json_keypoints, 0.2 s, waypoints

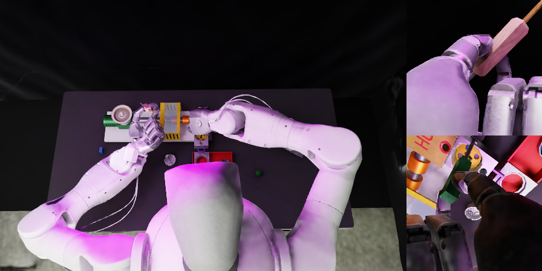R 467 8 162, 42 -5 -91, -21 -98 -4, 12, tips -44 -84 196, -45 -105 197, -28 -77 98, -6 -78 91, 12 -85 82. L 468 185 338, 41 -5 91, 30 -93 -19, 13, tips -43 86 192, -44 107 193, -26 79 99, -6 81 93, 13 87 83. Camera 22 17 1262, 35 -1 -94, -3 -100 0
{"right": {"points": [417.0, 14.1, 270.6, 470.5, 23.5, 162.4, 463.8, -7.6, 161.1], "thumb": [-44.3, -84.3, 196.2], "index": [-44.5, -104.9, 196.8], "middle": [-28.0, -77.2, 97.9], "ring": [-6.4, -77.6, 91.5], "little": [12.4, -84.5, 81.8]}, "left": {"points": [418.9, 191.7, 228.6, 472.5, 170.1, 335.0, 462.6, 200.6, 341.2], "thumb": [-43.0, 86.1, 192.4], "index": [-43.8, 107.4, 193.0], "middle": [-26.3, 79.1, 98.8], "ring": [-6.1, 81.5, 93.2], "little": [12.8, 86.5, 83.0]}}

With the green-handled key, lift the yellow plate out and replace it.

{"right": {"points": [416.0, 15.4, 271.4, 467.9, 20.1, 162.9, 463.8, 0.6, 161.9], "index": [-44.3, -104.3, 196.5]}, "left": {"points": [418.8, 191.6, 228.6, 470.5, 176.0, 336.2, 464.4, 194.6, 340.0], "thumb": [-43.1, 85.8, 192.6], "index": [-43.6, 107.0, 192.8], "middle": [-26.2, 79.1, 99.0], "ring": [-6.0, 81.4, 93.3]}}
